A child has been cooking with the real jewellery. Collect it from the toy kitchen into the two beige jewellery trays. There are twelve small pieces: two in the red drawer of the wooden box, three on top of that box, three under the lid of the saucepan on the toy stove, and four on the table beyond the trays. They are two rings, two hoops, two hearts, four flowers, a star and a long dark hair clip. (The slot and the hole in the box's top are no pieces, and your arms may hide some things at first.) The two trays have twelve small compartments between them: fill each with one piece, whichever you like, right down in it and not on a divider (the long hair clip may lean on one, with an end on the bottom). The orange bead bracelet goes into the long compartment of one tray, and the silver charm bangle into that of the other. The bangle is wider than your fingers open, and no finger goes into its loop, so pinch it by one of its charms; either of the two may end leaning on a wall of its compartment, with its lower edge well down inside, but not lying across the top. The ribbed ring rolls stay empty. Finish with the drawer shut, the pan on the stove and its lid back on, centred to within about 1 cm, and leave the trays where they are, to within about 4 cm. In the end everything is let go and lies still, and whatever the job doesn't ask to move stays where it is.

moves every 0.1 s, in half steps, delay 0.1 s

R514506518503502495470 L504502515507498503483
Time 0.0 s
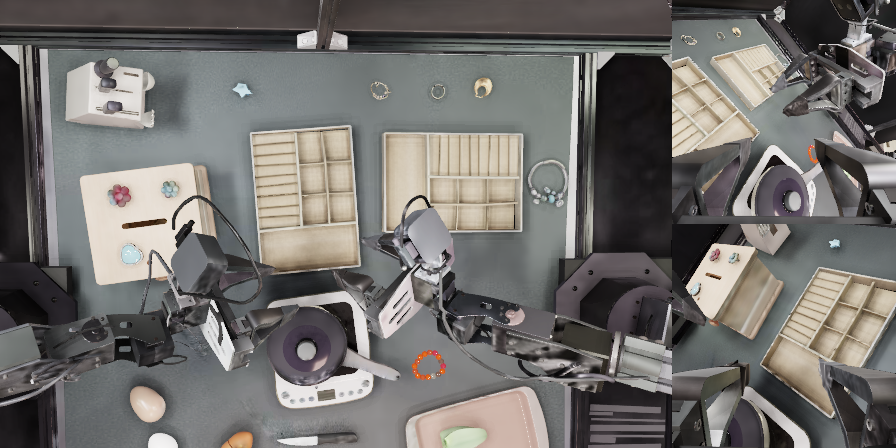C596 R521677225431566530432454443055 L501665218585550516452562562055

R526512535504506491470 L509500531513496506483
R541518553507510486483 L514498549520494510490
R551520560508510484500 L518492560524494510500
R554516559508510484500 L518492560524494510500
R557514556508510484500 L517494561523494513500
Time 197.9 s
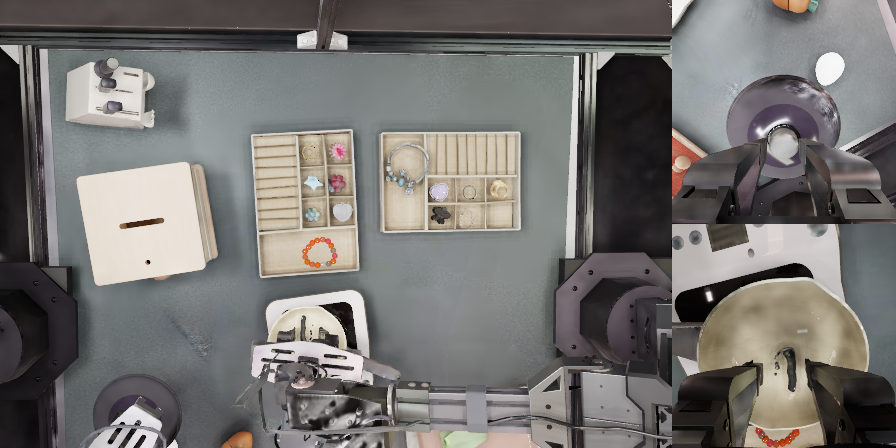C596 R508706193501600504599499490033 L450682168500600501557500582025

R504508500
R503506499
R504508500500500500475
R504506500500500500475
R505506498499500497486
R509506500499500497492
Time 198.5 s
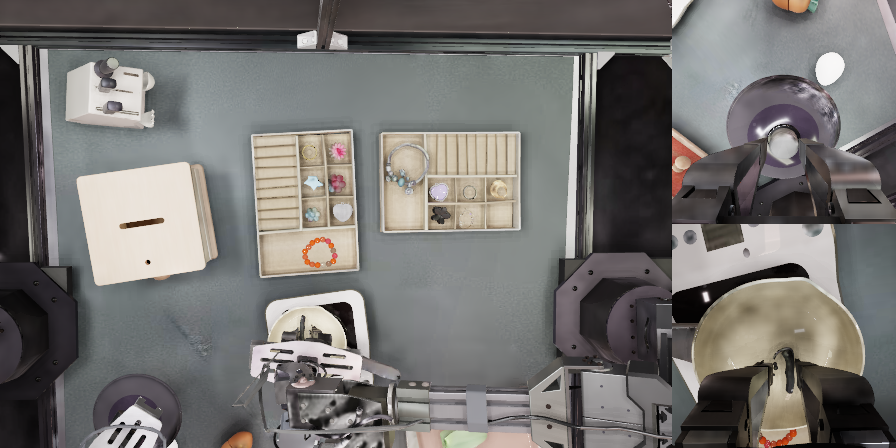C596 R507706193500600504599501490017 L450682168500600501557500582025

R509506500499500497492
R507504499499500497492
R507506499
R507506499
R507504499
R507506499
R507504499
R507506499
R507506499
R509506500
R507506499
R506506501
R507506499
R509508500
R507504499
R504502500
R504498500
R502496501
R500492500
R494466499
R489440499
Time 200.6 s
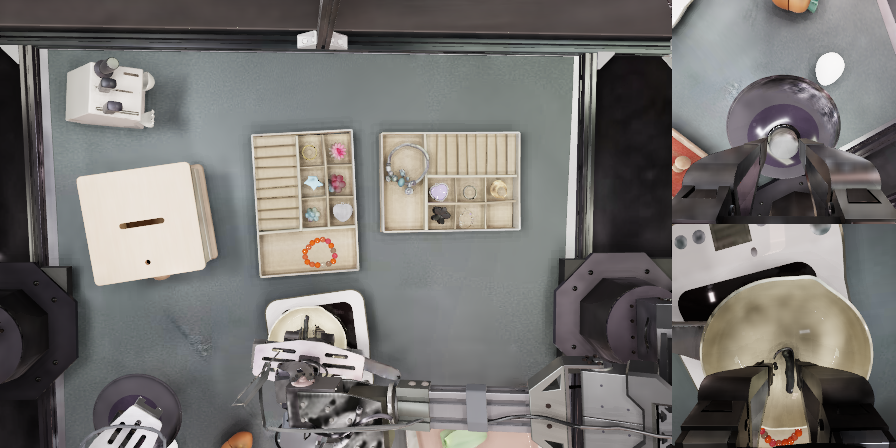C596 R508706193502600504599498489017 L450682168500600501557500582025

R499426506501506503490
R509422513500510504490
R533438525501522507490
R551458536500532509490
R547478532501528507490
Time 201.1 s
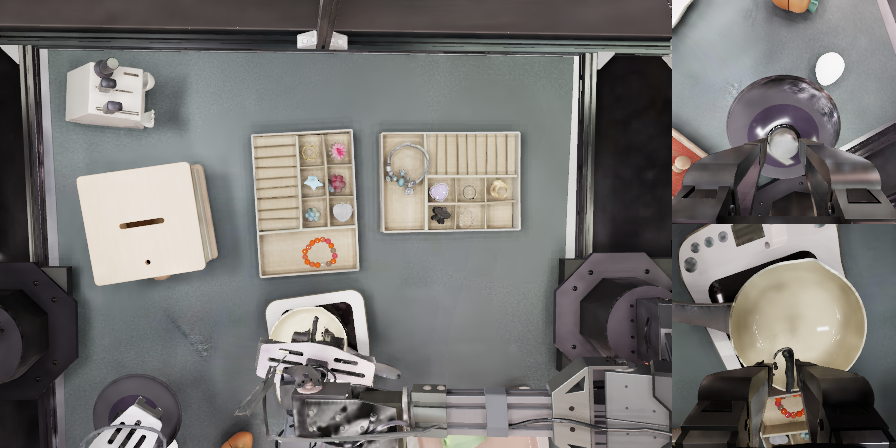C596 R513695195504600504598497480017 L450682168500600501557500582025

R551484533500524504490
R559490533500524504490
R563490535500526504490
R557494534500532504490
R552496530501538503490
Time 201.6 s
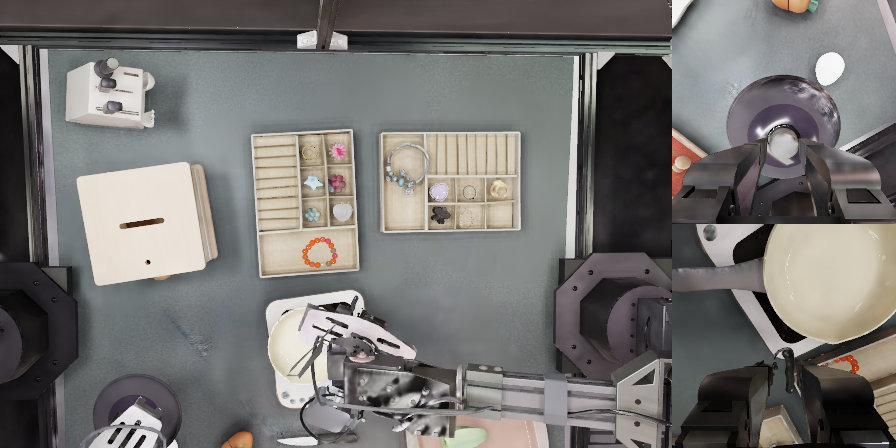C596 R525695202504600504593498462017 L450682168500600501557500582025

R558498532501540503490
R564500538501540503490
R546498529501528503490
R548500530501528503490 L519500507
R558502532501532503490 L540500513
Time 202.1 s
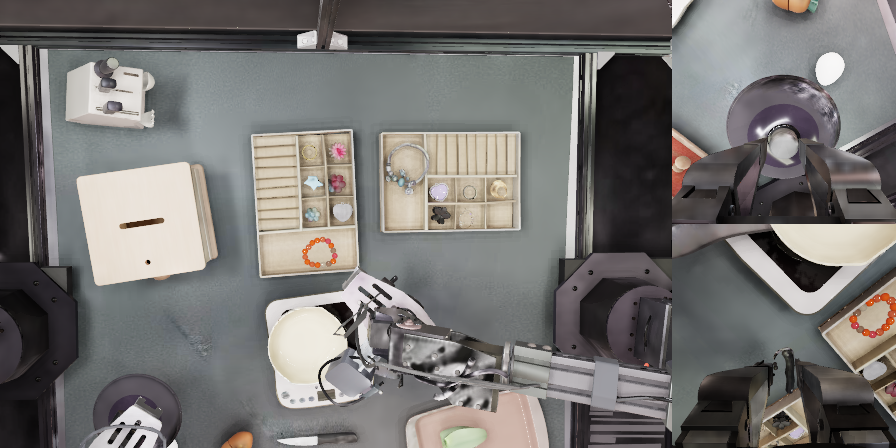C596 R538695210505600503577498436017 L450682168500600501557500582025

R547500527501526503490 L541500511
R542502527501524503490 L556498514
R543502525499524502490 L569496518
R549504528499528502490 L583494522
R534502521501520503490 L559496515
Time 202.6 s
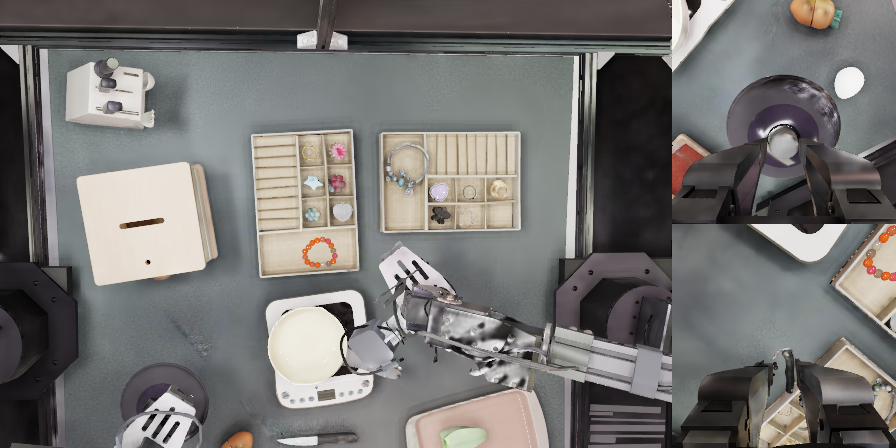C596 R549696216505600502563499422017 L461683172499600501557500582025

R532502520501518503490 L559496515
R538504523502522501490 L570494516
R548506530502528501490 L583494522
R534504521500520500490 L560494518
R534504521500518500490 L561494516
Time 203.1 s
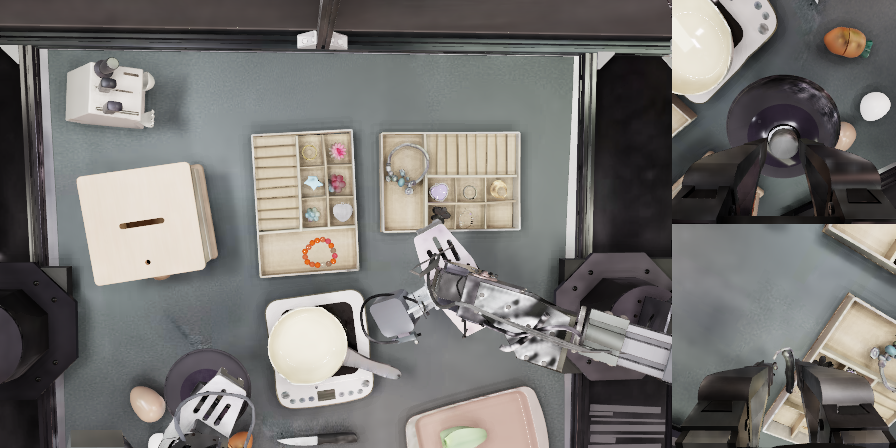C596 R558697221505600502548499412017 L475683176499600501556500583025

R540506524500522500490 L569492518
R548506530502528501490 L580494523
R534504521502520501490 L558492517
R534506521502518501490 L560492518
R540508524500522500490 L569492518
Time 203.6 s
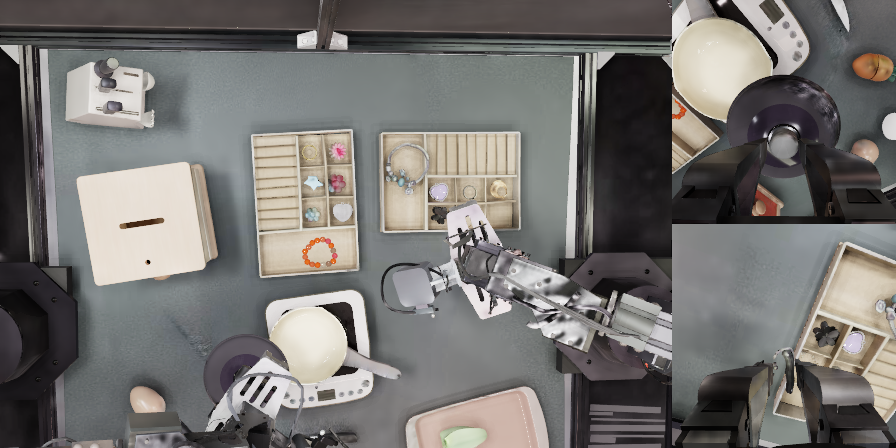C596 R566697225505600501534499406017 L487684180499600501556500583025

R550508531500528500490 L582490524
R536506522500520500490 L558488519
R539506521500522500490 L559492515
R548508525500526500490 L569494518
R552510530500528500490 L570494521
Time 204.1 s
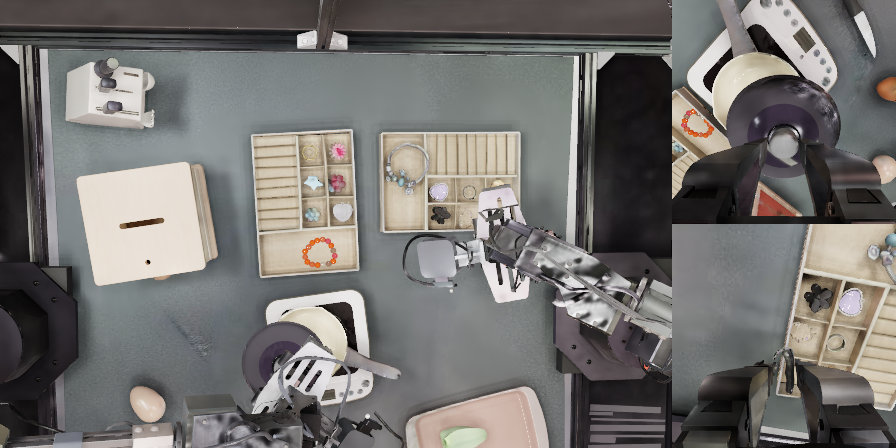C596 R575698230505600500517500401017 L502685185498600501556500583025

R542512527500526500490 L545510517
R532514520500522500490 L521520508
R526516515500518500490 L510524503
R518512509500512500490 L502514501
R511516505
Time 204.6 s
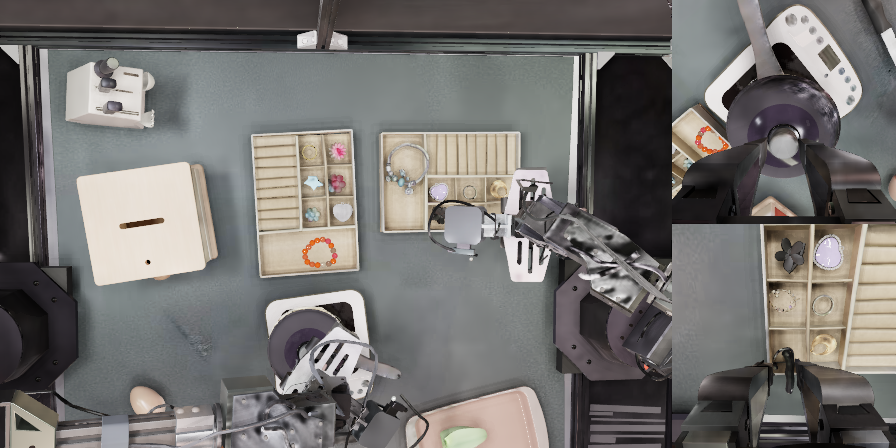C596 R584700235505600500500500400017 L509690187499600501556500583025

R505522503 L499494502
R504524502 L500492500
R504526500 L499492502
R506526501 L500492500
R506526501 L500492500
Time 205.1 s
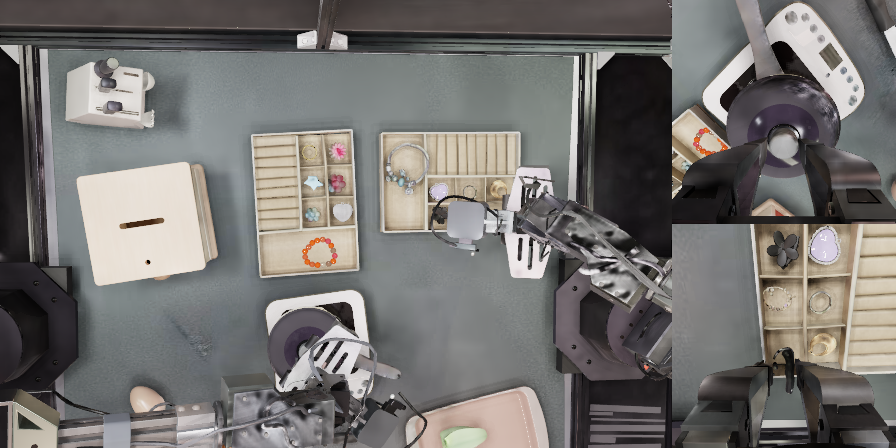C596 R584703236504600500498500400017 L509691187499600501556500583025

R506526501 L501492498
R504520500 L500492500
R504514500 L500494500
R504512500 L501494498
R504510500
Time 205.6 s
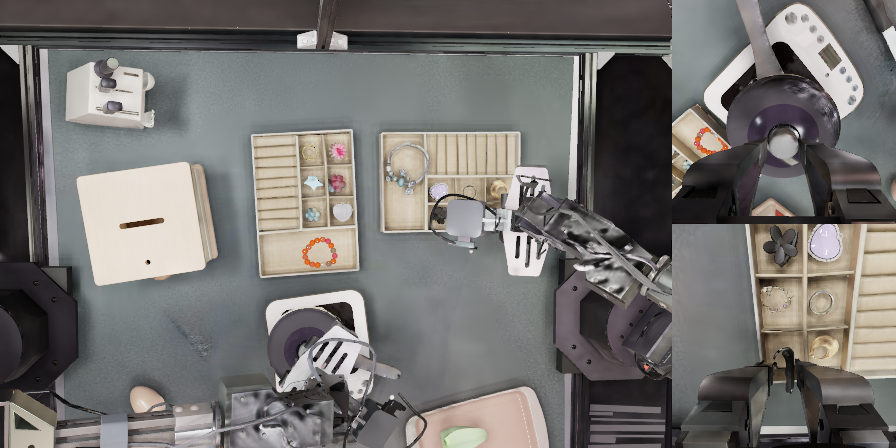C596 R585705236504600500497500400017 L509691187500600500556500583025

R503510499
R503508499
R503506499
R503504499
hold
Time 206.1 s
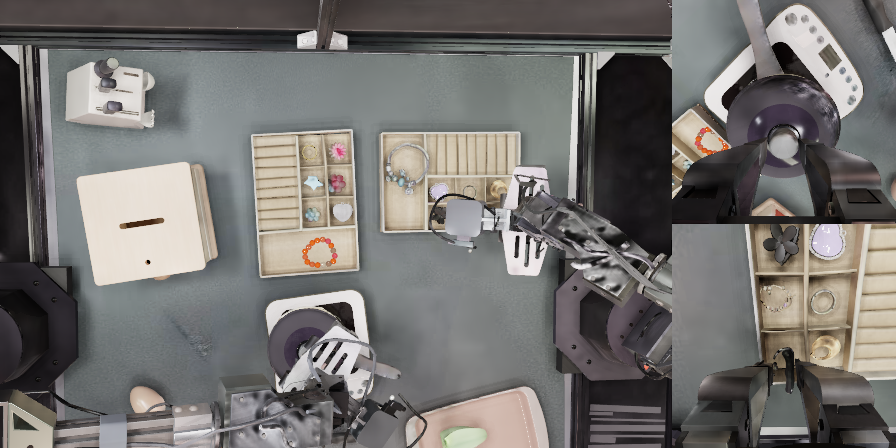C596 R585706236504600499497500400017 L509690187500600500556500583025

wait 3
R496504500 L499504497
R493510501 L499506497502500501490
R493506501 L499506497
R496502500 L499504497
R497506501 L499510497
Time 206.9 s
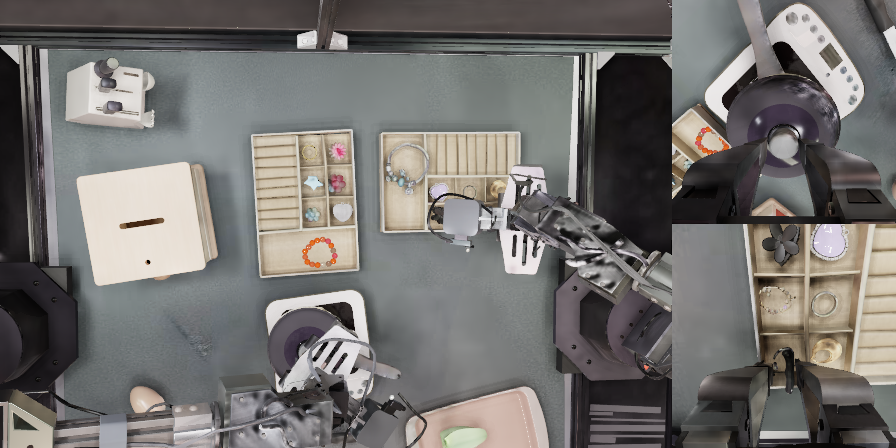C596 R585708236505600499497499400017 L509690188500600501557499582025

R498514499 L498518499
R498518499 L499524497
R498520499 L499526497
R498514499 L499524497
R498506499 L497518496
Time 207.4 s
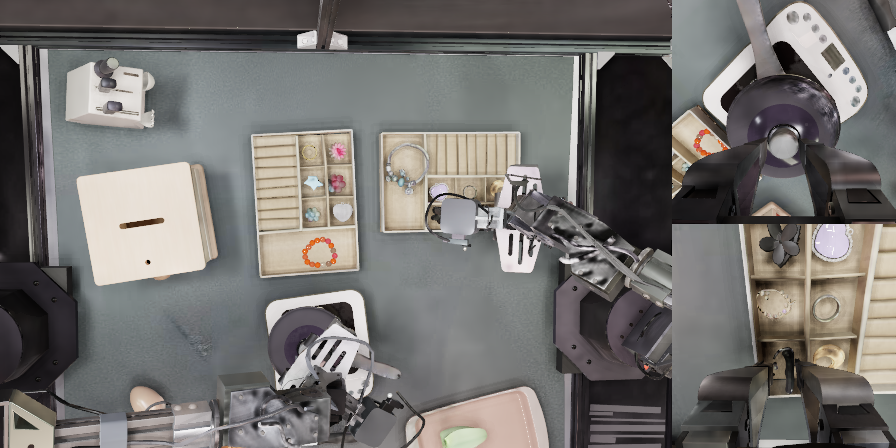C596 R585711236505600499498499400017 L509692188501600501557499582025

R501504498501500498514 L499514497501500503522
R499502497501498498505 L497514496500500504522
L499514497501500503519
L497514496
R497500496 L499510497
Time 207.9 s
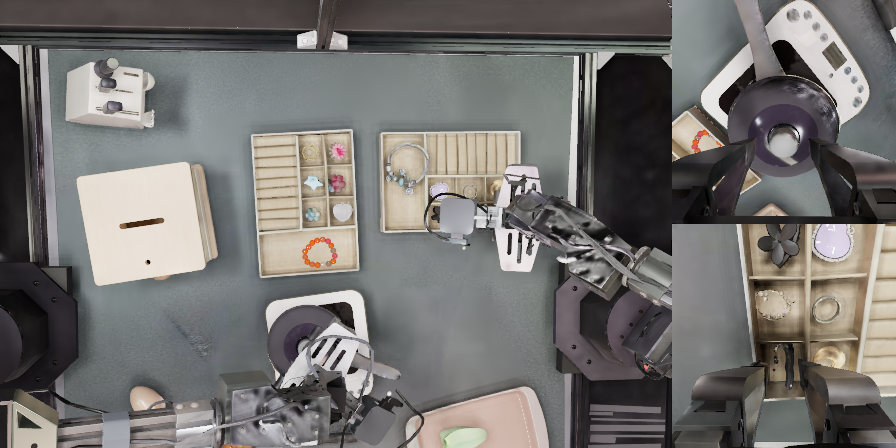C596 R585711236505600500498500400021 L509693188501600501557499582046

L499506497
L499504497
hold
hold
R502478501
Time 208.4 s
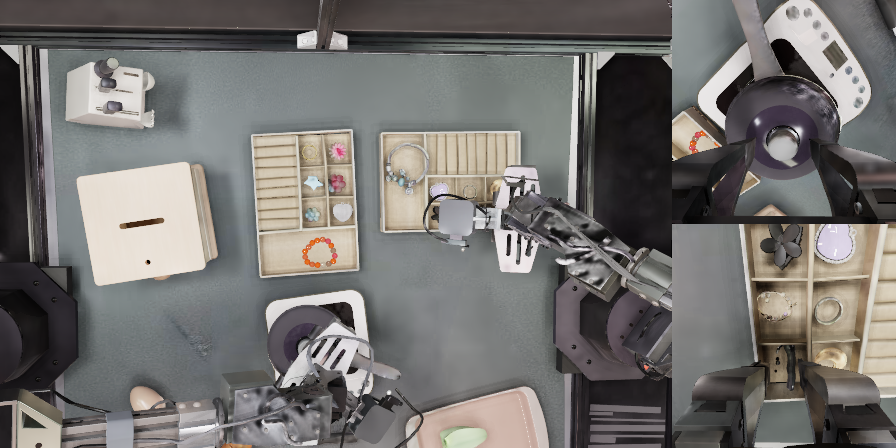C596 R585711236505600500498500400021 L509694187500600501556499583046

R501456498
R504438506501500503518 L502478501
R502430514504500506518 L503454499
R521426530504500506511 L492436494
R538424545503502508500 L481426489
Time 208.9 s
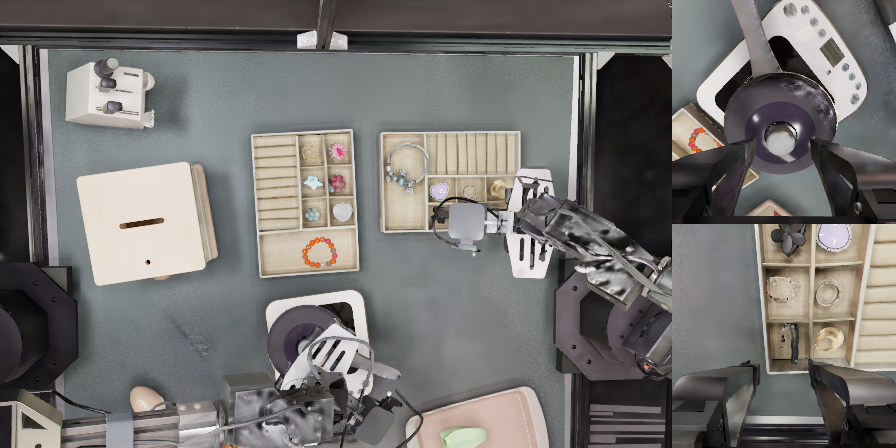C596 R587703235507600499499499400038 L508692187497600501556500583046

R547428549503504508500 L459438480
R545432549503504508500 L438458477
R535444539503502508500 L439474479
R528454534502502505500 L434480479
R525458530 L430482479
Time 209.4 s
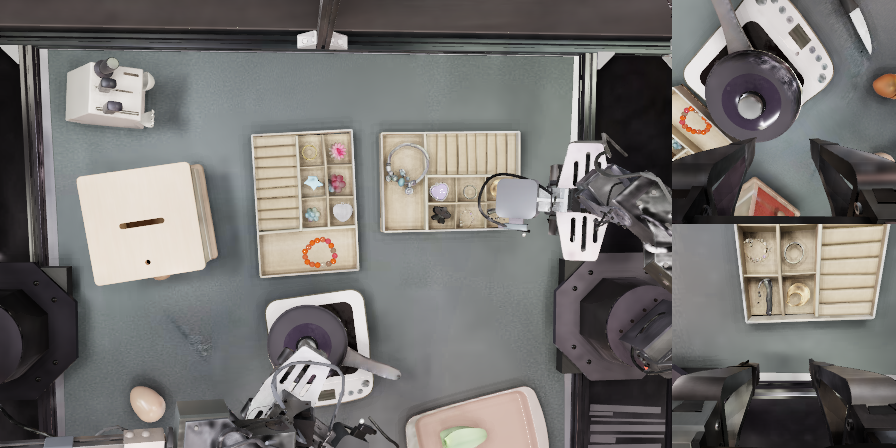C596 R597691243504600498499498400039 L498684183499600501556500583046

R517464528504502506500 L436484480
R507474521504502506500 L435486478
R500482513 L429486477
R497486512 L436486480
R497488512 L442488481
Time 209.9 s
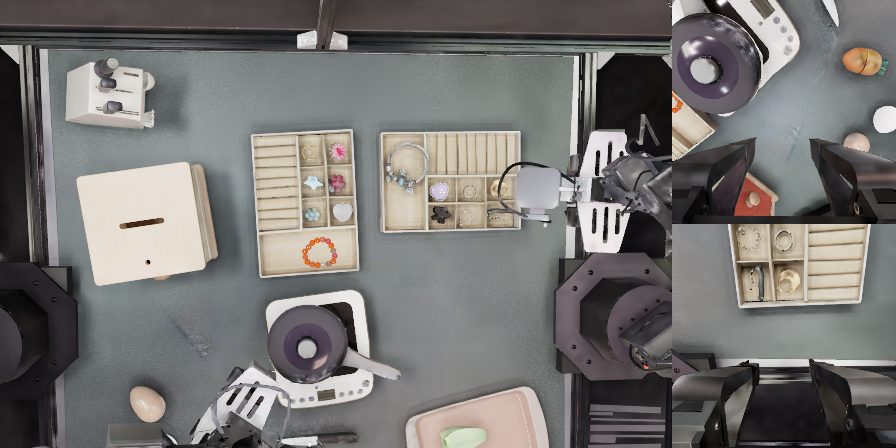C596 R601687245503600498498498400039 L484681179499600501556499583046

R495488511 L447490486
R495488511 L453492486
R498492508 L461494488
R497494505 L471496491
L474498494
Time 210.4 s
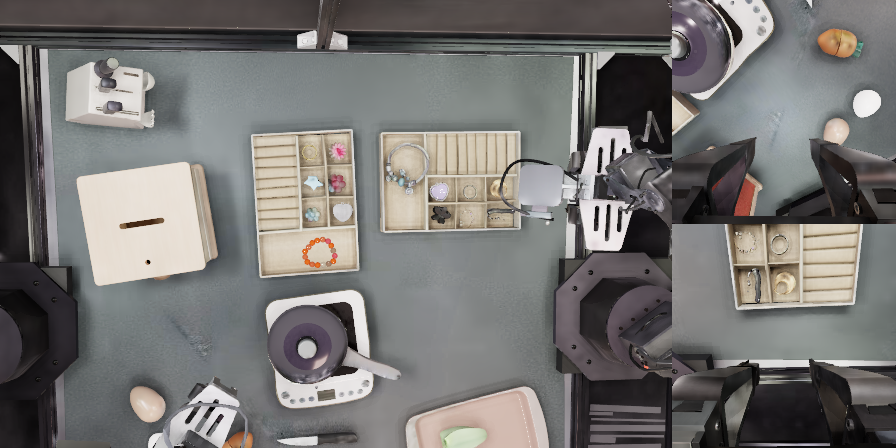C596 R600686246501600499498499400039 L472679174500600501556499583046

L480498495
L482498496
L482498496
L482498496
L484500497
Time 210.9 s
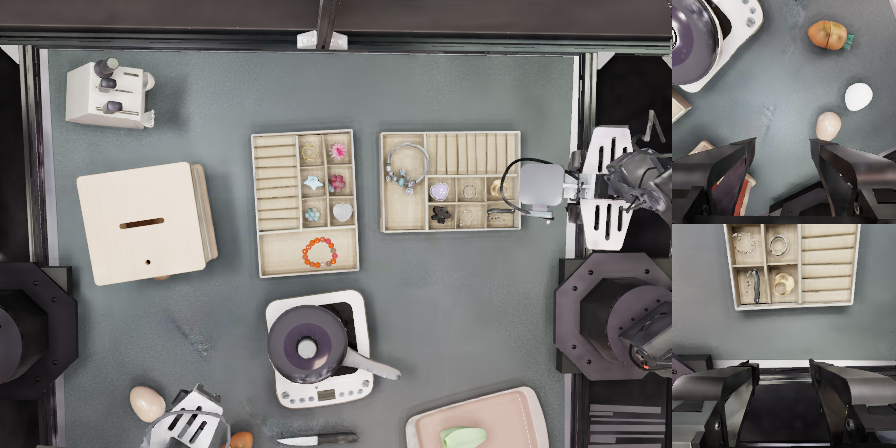C596 R600686247501600499498499400039 L468678173500600501556499583046

L487500498
L494500499
L497502501
hold
hold
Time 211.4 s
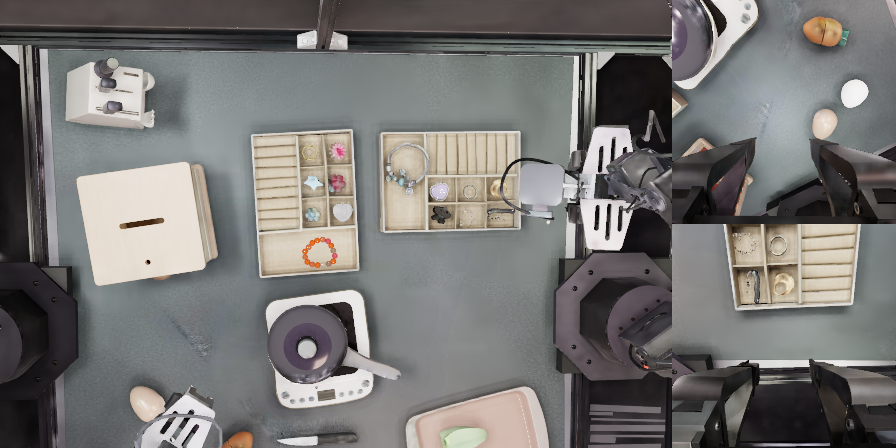C596 R600686246501600499498499400039 L466678172500600501557499582046

hold
hold
hold
hold
hold
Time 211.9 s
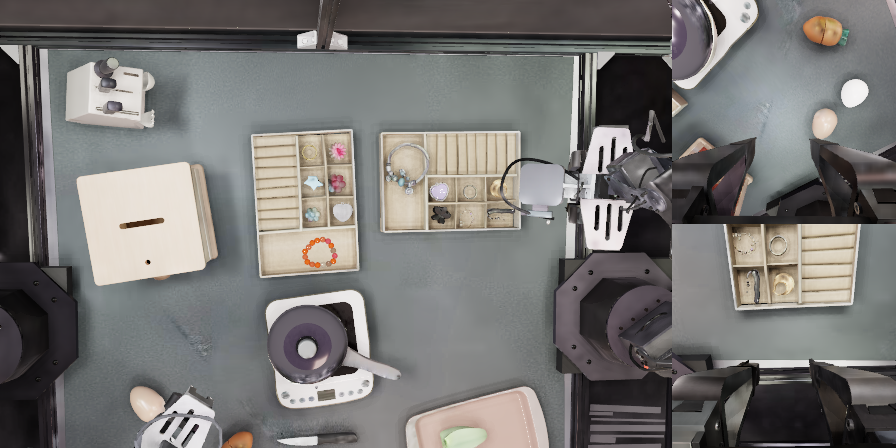C596 R600686246501600499498499400039 L466678173500600501557499582046

hold
hold
hold
hold
hold
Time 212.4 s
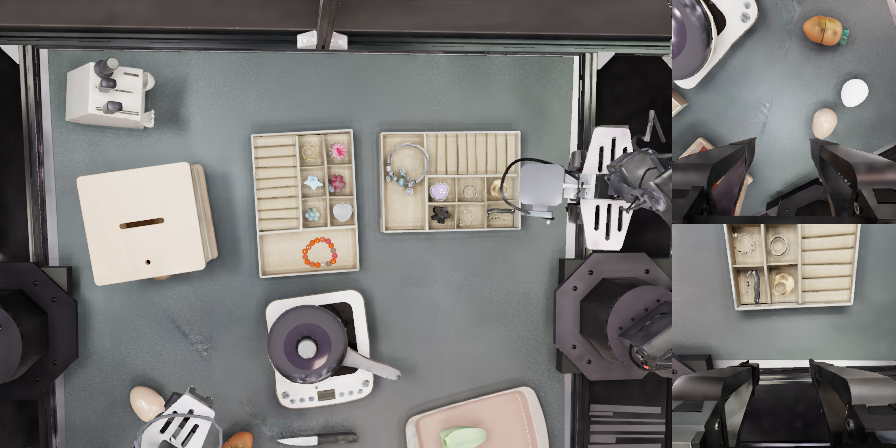C596 R600686246501600499498499400039 L466678173500600501557499582046

done
